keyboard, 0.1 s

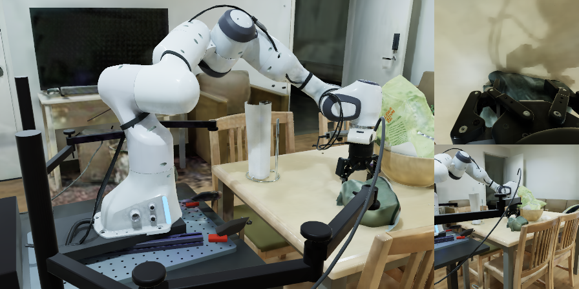R 456 530 1168, 0 100 -1, 96 0 26, 88. Camera 571, 0 31 95, 100 0 0

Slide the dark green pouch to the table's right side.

> d1 s3
